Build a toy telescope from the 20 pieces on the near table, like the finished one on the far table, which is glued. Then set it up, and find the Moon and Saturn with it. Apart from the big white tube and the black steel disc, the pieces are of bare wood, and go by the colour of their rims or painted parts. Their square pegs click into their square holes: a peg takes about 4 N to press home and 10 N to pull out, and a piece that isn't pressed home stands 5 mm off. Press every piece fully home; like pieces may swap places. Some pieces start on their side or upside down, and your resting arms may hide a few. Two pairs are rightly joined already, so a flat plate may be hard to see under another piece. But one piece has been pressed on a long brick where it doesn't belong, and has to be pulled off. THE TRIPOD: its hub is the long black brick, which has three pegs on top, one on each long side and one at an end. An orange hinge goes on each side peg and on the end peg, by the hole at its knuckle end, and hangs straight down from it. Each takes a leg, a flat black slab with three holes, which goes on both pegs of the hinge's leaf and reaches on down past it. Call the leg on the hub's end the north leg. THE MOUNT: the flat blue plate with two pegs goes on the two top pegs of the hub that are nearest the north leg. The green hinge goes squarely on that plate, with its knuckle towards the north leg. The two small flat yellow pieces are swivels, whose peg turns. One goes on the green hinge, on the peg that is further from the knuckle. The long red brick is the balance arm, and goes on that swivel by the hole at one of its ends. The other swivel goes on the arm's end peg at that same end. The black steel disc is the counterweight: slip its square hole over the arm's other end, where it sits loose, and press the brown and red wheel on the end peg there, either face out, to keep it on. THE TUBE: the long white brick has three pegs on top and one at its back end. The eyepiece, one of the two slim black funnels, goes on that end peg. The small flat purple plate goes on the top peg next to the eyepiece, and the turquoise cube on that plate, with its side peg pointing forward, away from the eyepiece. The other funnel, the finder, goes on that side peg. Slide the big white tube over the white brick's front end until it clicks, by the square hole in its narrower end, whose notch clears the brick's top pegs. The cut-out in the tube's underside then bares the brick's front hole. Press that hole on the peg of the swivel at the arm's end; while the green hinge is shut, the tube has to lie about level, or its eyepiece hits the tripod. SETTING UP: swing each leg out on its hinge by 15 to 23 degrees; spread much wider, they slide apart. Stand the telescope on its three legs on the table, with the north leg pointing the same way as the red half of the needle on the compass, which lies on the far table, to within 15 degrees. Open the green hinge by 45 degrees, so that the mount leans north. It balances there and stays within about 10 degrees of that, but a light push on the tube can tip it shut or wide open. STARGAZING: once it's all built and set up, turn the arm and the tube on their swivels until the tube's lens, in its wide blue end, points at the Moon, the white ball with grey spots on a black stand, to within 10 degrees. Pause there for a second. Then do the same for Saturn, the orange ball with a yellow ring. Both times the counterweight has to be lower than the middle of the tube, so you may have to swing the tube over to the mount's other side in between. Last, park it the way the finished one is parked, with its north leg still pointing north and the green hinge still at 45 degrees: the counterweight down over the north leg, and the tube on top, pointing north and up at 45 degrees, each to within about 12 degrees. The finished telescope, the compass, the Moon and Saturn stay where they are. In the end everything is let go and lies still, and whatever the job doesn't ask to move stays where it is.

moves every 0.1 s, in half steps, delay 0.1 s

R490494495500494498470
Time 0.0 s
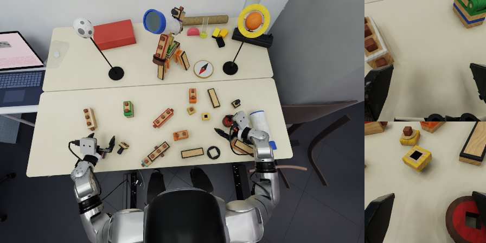C574 R538669299432551552568518571082e566639232 L414666284507548587599509487082e432642205

R480488491502486494470
R453472481505468488482
R435458476509454482500
R418454469509442479500
R412458463509438477500
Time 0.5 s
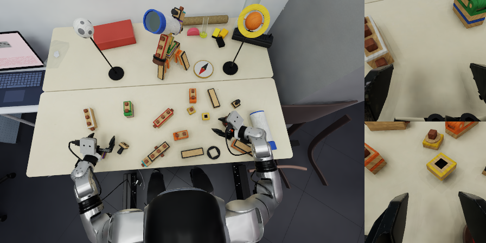C574 R530664295426555539553513584053e567637234 L414666284507548587599509487082e432642205

R408466461509436475500
R410474459510434473500
R410482459510434473500
R414488457508436472500
R414496457507436474500
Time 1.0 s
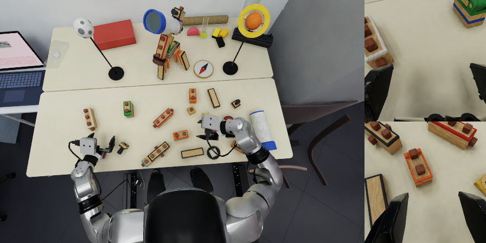C574 R510657287426567506508500600053e564631247 L414666284507548587599509487082e432642205

R414502459508436472500
R416510461508438472500
R420514463510438473500
R430518468509444477500
R437520474509450479500
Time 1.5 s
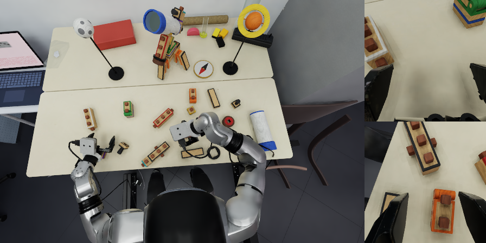C574 R490657277443579476460499591053e550626261 L414666284507548587599509487082e432642205

R449522481509460482500e436470530
R455522487509466484500e442470525
R469520490505478490500
R476518493502486496500
R488506503504496500500
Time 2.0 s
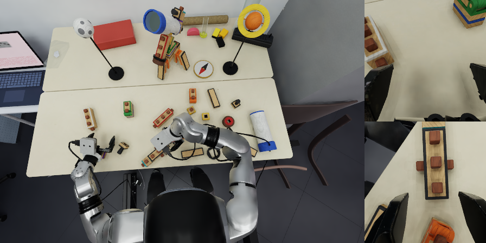C574 R480663272462586465436503577053e538623267 L414666284507548587599509487082e432642205

R490496505506498502500
R494492508
R494492506
R494492506
R494492508
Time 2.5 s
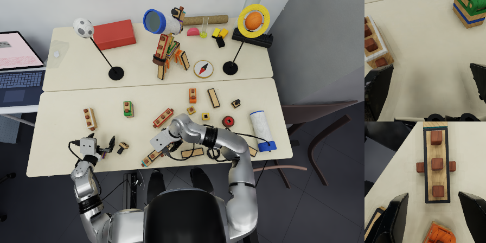C574 R480663272462586465436502577053e537623267 L414666284507548587599509487082e432642205

R496492506
R496494506
R496494504
R498496502
hold
hold
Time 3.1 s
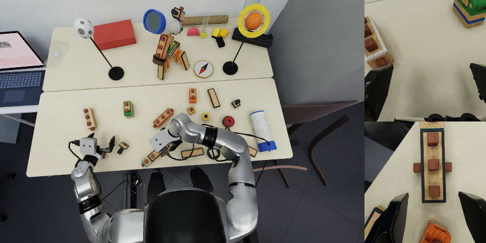C574 R479662272461586467435500576053e536623267 L414666284507548587599509487082e432642205

hold
R492524496
R485548489
R487562487
R491558487
R492546492
R494538492
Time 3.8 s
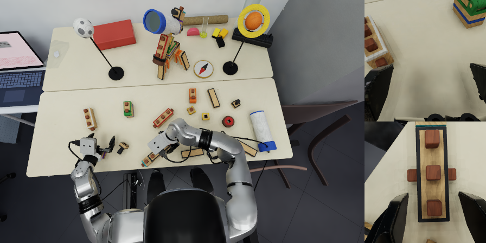C574 R476671271460586467436499577053e534627265 L414666284507548587599509487082e432642205

R498526492
R500520492
R500512494498498498488
R500510494498498498488
R502508494498498498493
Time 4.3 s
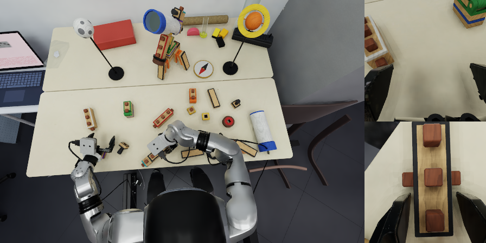C574 R475674270460586468436499577045e532629265 L414666284507548587599509487082e432642205

R502506494
R502506494
R502506494
R502504494498500498479
R502502496498500500479
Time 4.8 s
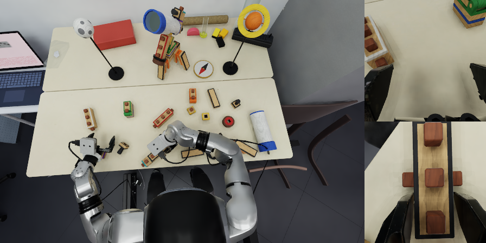C574 R475675270461586467435500576037e532629265 L414666284507548587599509487082e432642205

R502502498498500500489
R500502498498500500490
R500502498498500500490
R500502498500500500490
hold
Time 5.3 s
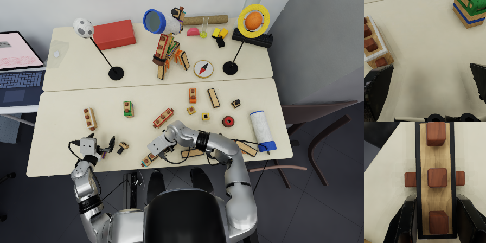C574 R475675270461586467435500576032e532629265 L414666284507548587599509487082e432642205

hold
hold
hold
R502492498 L510492499504506496470
R504482500500502502490 L520484497508512494470
R510456503500504506490 L547460491517526487482
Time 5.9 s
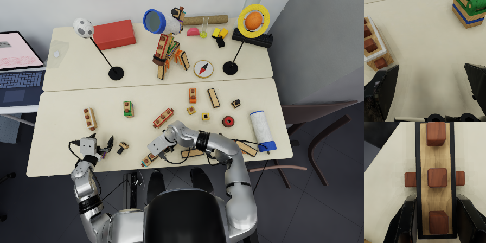C574 R475675270461586467435500576032e533628265 L414665284509548587599508486062e432642205

R512430509499506514490 L569440488525538479500
R517402513499510524490 L589420487534548474500
R521384515498512530490 L595414485540554472500
R527376518500514536490 L599412482540556474500
R529378516498514540490 L599412480540556474500
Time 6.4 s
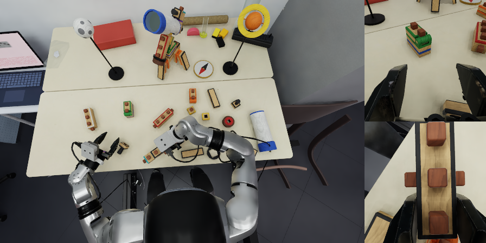C574 R481660272450581469442495581032e543625265 L430653282542527587590499457052e433642203

R533384518498516542490 L601410478540558474500
R533388518500518542490 L602410476540558474500
R535396518502518542490 L604414474539558476500
R537402520502516542490 L604414474539558476500
R537412522502516542490e550490467 L604416472539558476500
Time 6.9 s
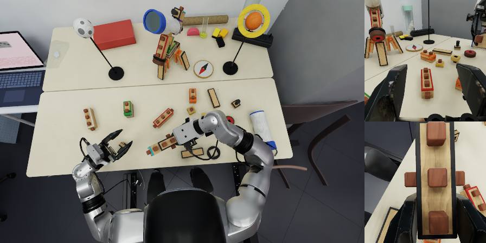C574 R490640275426563476457485589032e557623259 L451634278576493565565503424052e434644207

R539418522502516542490e546492465 L604416470539558478500
R535434520502516538490 L596426472535554480500
R527444518502514534490 L588432473531550484500
R519456515505510524490 L573446478523540485500e503500546
R515464513505508518490 L565456482519532489500e502498540
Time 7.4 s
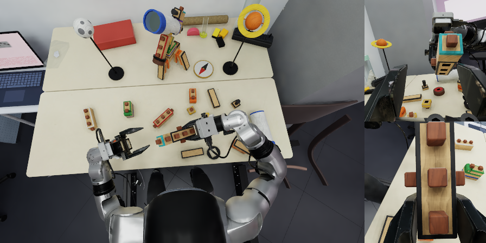C574 R498629279411542484473479594032e565623252 L471617274591469527534521408052e436647219

R510474509505504512490 L549472487510522493500
R508480508506504508490 L537478490506514494500
R506484506506502504490 L520488493502508496500
R504486506 L512492495500506496500
R504486504 L506496496500504496500
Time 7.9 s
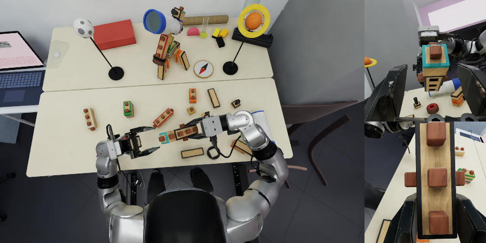C574 R499627279408537486476476594032e566624251 L478613272593465514524527407052e436647224

R502488504 L506496496
R502488504 L504496496
R502490504 L504496496
R500492504 L504496498
R500494502
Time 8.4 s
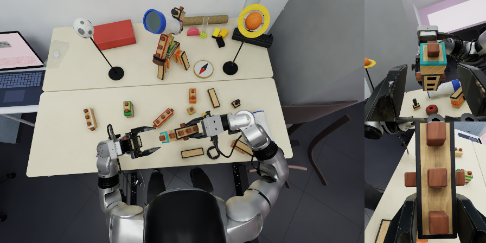C574 R499626280408536487477475594032e566624250 L479612272592464513524526407052e437647224

hold
hold
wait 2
L520492501
L540484504
L548484505
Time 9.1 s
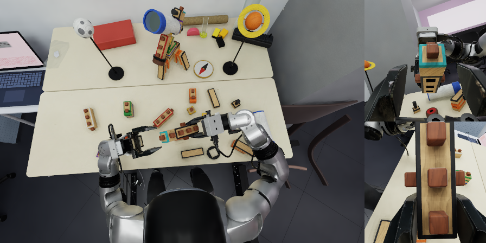C574 R499625280408536487477474594032e566624251 L481611272592463513524527407052e437647225

L542490506
L528496506
L518500503
L510504503498498502487
L506504502500498502487
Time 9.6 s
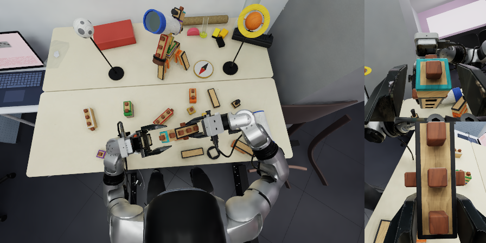C574 R499625280408536488477474594032e566624251 L487608273592462512523526406049e438648228

L502504502500498504493
L502504502
L502504502
L500504504
L500504502500500502480
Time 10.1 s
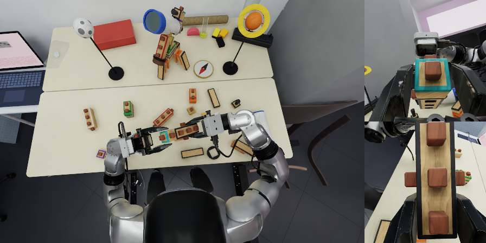C574 R499625280408536488477474594032e566624251 L488608273592463512523526406040e439648228

L500502502500500500480
L500502502500500500488
L500502502500500500489
L500502500500500500489
hold
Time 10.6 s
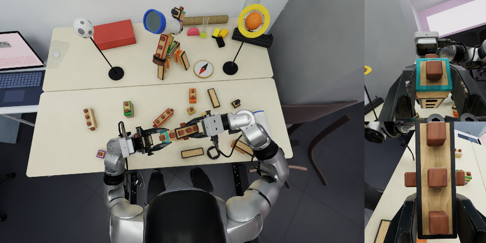C574 R499625280408536487477474594032e566624251 L488608273592463512523527407031e439648229

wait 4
R502504502498502500490 L498498500
R506508504496504498490 L496494498502500498490
R508512506496506496490 L494490498504500496490
R510516509494508496490 L494488498506498496490
R511518511492508494490 L492486498508498496490
R511520511492508494490 L492482496508498494490
R512520509492508494490 L492482496508498494490
R512518509494508494490 L492482496508498494490
R512518509494508494490 L492482494508498494490
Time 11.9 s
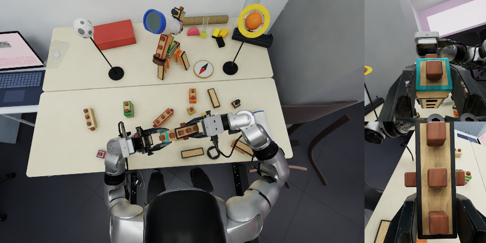C574 R499625280407536488478474594032e566624250 L488608273592463513524527407031e439648228

R512518509494506494490 L492482496508498494490
R512518509492506494490 L492482494508500496490
R512518509492506494490 L492482494508500496490
R512518509492508494490 L492482496508500496490
R512518509494508494490 L492482496508498494490
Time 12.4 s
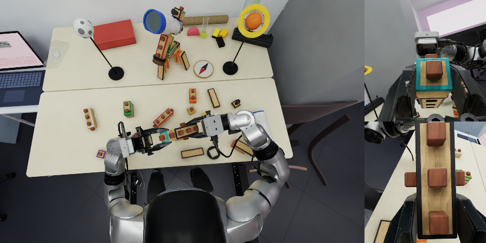C574 R499626280407536488478474594032e566624250 L488608273592463512524527407031e439648228

R512518509494508494490 L492482496508498494490
R512518509494508494490 L492482496508498494490
R514518509494506494490 L494482494508498494490
R514518509494506494490 L494482494508498494490
R514518509492506494490 L494484494508500494490
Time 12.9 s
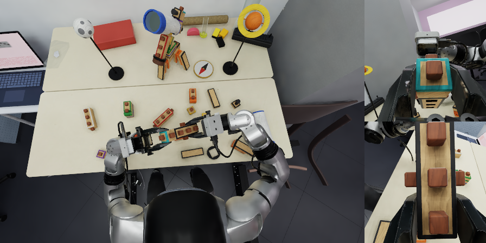C574 R499625280407536488478474594032e566624250 L488608273592463513524528407031e439648228

R514518509492508492490 L494484496506500494490
R512518509492508492490 L494484496506500496490
R512518509492508492490 L494484496506498496490
R512518509494508494490 L494484496506500494490
R514520509494508494490 L494484496506500494490
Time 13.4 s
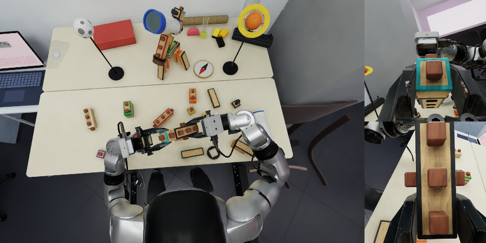C574 R499625280407536488478474594032e566623251 L488608273592463513524528407031e439648228

R514520509494506494490 L494486496506500494490
R514520509492506492490 L494486496506500494490
R514520509492508492490 L494486496506500494490
R514520509492508492490 L494486498506500496490
R514520509492508492490 L494486496506500496490
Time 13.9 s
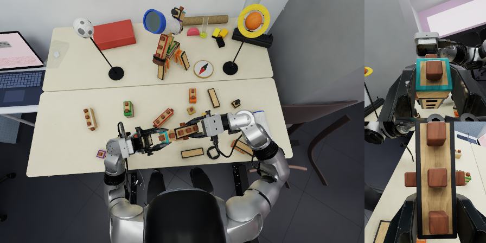C574 R499625280407536488477474594032e566623251 L488608273592463512524528407031e439648228

R514520509494508494490 L494486496506498496490
R514520509492508494490 L494486496506498496490
R514520509494508494490 L494486496506500496490
R514520509492508492490 L494484496506500494490
R514520509492508492490 L494482496506500494490
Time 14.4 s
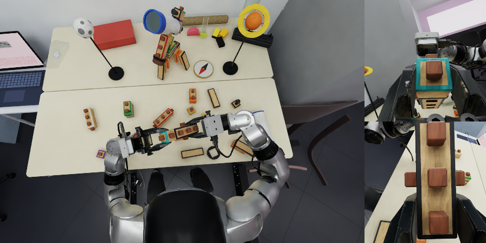C574 R499625280407536488478474594032e566624250 L488608273592463512524528407031e439648228

R515522511492508492490 L494482496508498494490
R515524511492510492490 L492480496508498494490
R517524513493510490490 L492480494508498494490
R515524511491510489490 L492480494508500494490
R506514500496502496490 L502492494
R504510500 L502494496
R504508500 L500496498
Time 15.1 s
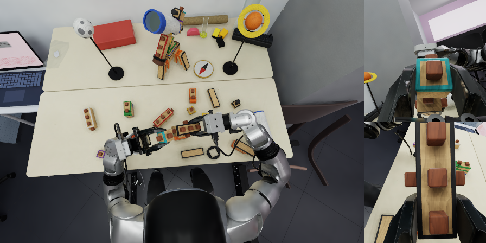C574 R501628282408539492482479596032e567623250 L486605272591460512526532409031e439648229

R502508500
R502508498
R502506498
R502504498
hold
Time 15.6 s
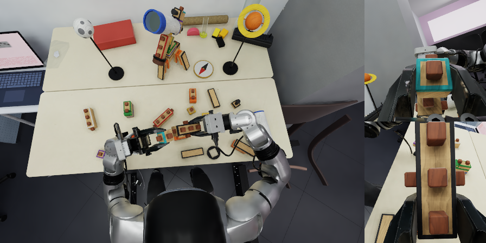C574 R502629282408539492482479596032e567623250 L486605272591460511525532409031e439648228

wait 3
L488510501496494502490
L476520501492488504490
L444542499481474509490
L420556497475464515490
L398568496469456518490
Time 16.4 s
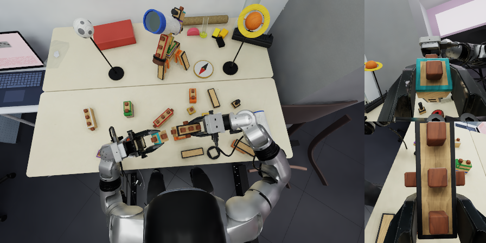C574 R502629282409540491482480596032e567623250 L480611272590465524533525409031e437647221

L390570496469452520490
L384574497467450522490
L380576499465448522490
L378580499463448524490
L376582497459448524490
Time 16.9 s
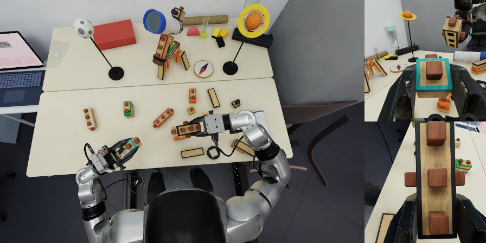C574 R502629282409540491482480596032e567623250 L457627271579489561562507422031e434642201

L374586497456450526490
L372588497456450526490
L370588494457448524490
L370590490455448523490
L380584489457452522490
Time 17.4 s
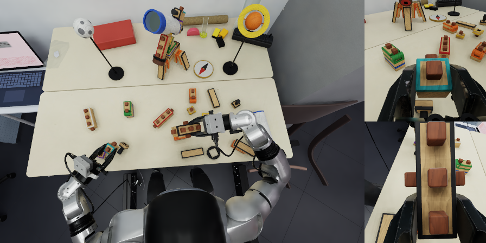C574 R502629282409540491482480596032e567623250 L431645270552523583585499447031e432636194

L391578488461458520490
L413568487469466516490
L429564488473472512490
L453550489481482509490
L467538490488488507490
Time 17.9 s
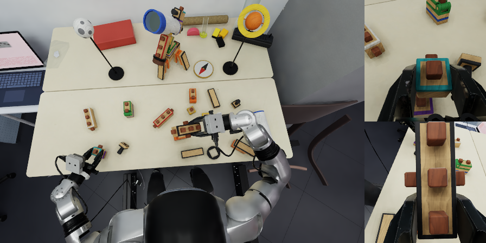C574 R502629282409540491482480596032e567623250 L414659269527545585596499471031e430634195

L481524489492494506490
L486512491496498504490
L490506491
L490504491
L492504492
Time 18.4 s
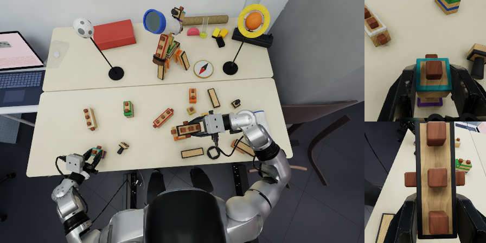C574 R502629282409540491482480596032e567623250 L411662269524548584596499474031e430635196

L492504492
L492502494
L494500498
L496500498
hold
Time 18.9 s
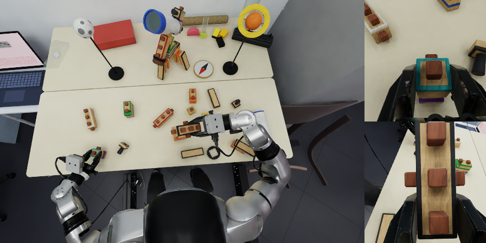C574 R502629282409540491482480596032e567623250 L411663268523549584597499474031e430635196

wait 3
L500506498
L502510496498498500490
L504512494
L510514497
L506510502
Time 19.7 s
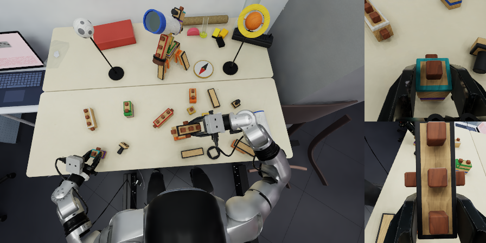C574 R502629282409540491482480596032e567623250 L410664267522550584597500475031e430635195

L500508506
L498508500
L502508492
L504508494
L504508500
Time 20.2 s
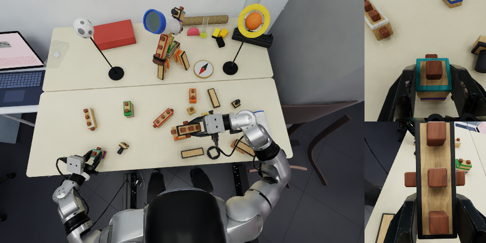C574 R502629282409540491482480596032e567623250 L410664267521549584597501475031e431635196

L504508500
L504510498
L504508498
L504508498
L504508498
L502508498
hold
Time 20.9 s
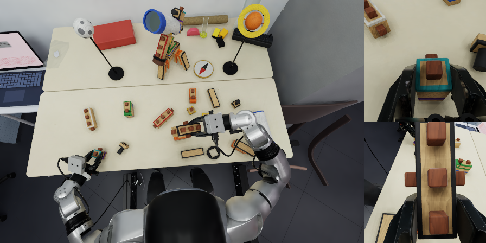C574 R502629282409540491482480596032e567623250 L411665267522550583597500475031e431635196

hold
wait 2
L500508498
L500516496498500500490
L500520494
L500524492494498498490
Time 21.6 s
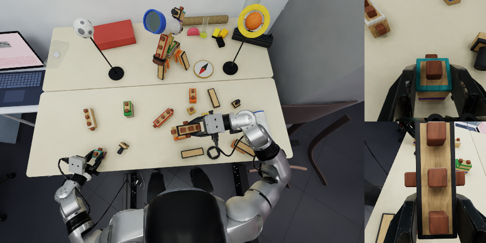C574 R502629282409540491482480596032e567623250 L411666267522550584597500474031e431636196

L500522492494498498490
L502516492
L500516492494498498490
L500506498498498498490
L500498502502500500490
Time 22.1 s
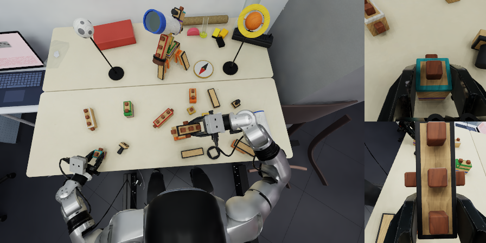C574 R502629282409540491482480596032e567623250 L411667267522549584597500474031e431636196

hold
hold
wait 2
R490512499498500496490
R482524497499500490490
R460552492495502478490
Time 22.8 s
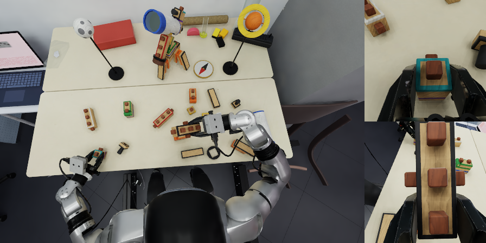C574 R501630282409541491482480596032e566624250 L411667267522549584597500474031e431637196

R445574487496504468490
R431594482494504458490
R429604482495506454490
R433604482495506454490
R441602485495508456490
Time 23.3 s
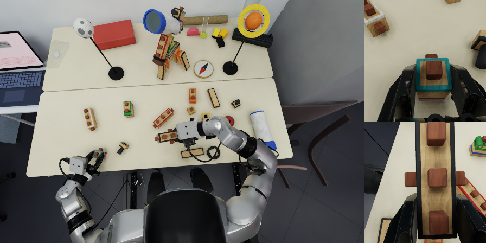C574 R487646278422562491480489597032e557625258 L411667267522549584597500474031e431637196

R449592487496508460490
R454584491496508462490
R462574496498506466490
R466566498500504470490
R476558501501504476490
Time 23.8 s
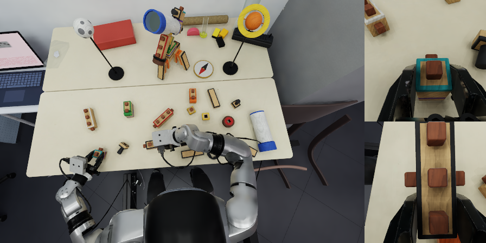C574 R475664275441580490481499598032e540628264 L411667267522549584597500474031e431637196

R480552501501502482490
R486540503503502488490
R486532501504500492490
R490520501504500494490
R492516502
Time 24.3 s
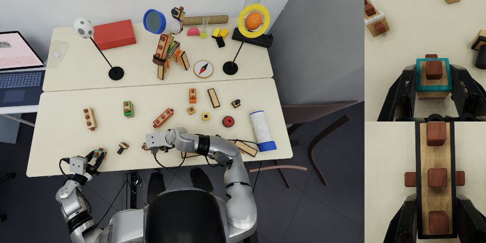C574 R472674274450586490483501599032e532630264 L411667267522549584597500474031e431637196

R494508500
R496502500
R496500498
R494500498
R494500498
R496500498
hold
